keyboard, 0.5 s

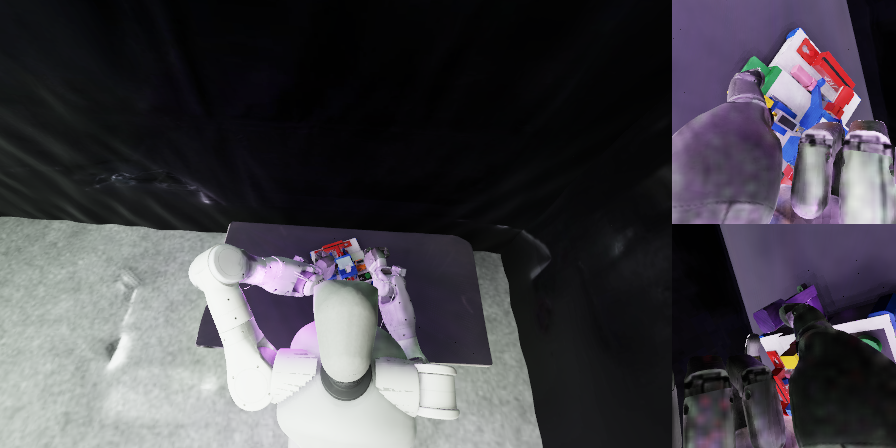R 206 1215 608, 32 70 64, 53 42 -73, 34, tips -41 -73 200, -37 -114 198, -18 -75 99, 1 -78 91, 19 -87 80. L -34 1163 539, -25 69 68, 94 0 35, 80, tips -55 52 200, -56 146 200, -17 75 101, 3 76 93, 21 82 84. Camera 1324, 2 85 53, 100 -2 0

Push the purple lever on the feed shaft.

R> a6 w13 k2 q1 l5 z3 L> z3
